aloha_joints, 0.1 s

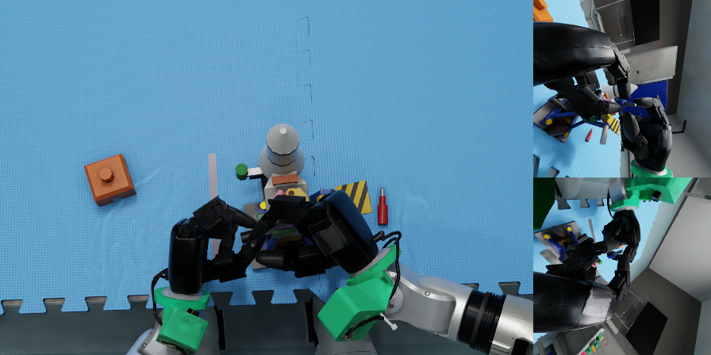R joints -37 -52 68 -17 17 -6 -44, 253 25 208, -2 94 -35, 77 24 59, 19, tips -2 69 133, -2 96 131, -43 38 56. L joints -14 27 -44 21 -17 -49 32, 273 24 186, 23 -97 11, -79 -26 -55, 11, tips 11 -78 130, 11 -92 130, -37 -38 67. Camera 79 29 1040, 29 -2 -96, -7 -100 0
[-0.246, 0.463, -0.777, 0.362, -0.302, -0.848, 0.557, 0.11, 0.011, -0.078, 0.130, 0.011, -0.092, 0.130, -0.037, -0.038, 0.067, -0.646, -0.911, 1.190, -0.302, 0.297, -0.098, -0.764, 0.18, -0.002, 0.069, 0.133, -0.002, 0.096, 0.131, -0.043, 0.038, 0.056]

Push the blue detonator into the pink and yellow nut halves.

[-0.246, 0.463, -0.777, 0.362, -0.302, -0.848, 0.557, 0.00, 0.011, -0.078, 0.130, 0.011, -0.092, 0.130, -0.037, -0.038, 0.067, -0.657, -0.875, 1.198, -0.286, 0.280, -0.070, -0.774, 0.25, -0.002, 0.070, 0.133, -0.002, 0.096, 0.131, -0.043, 0.038, 0.056]
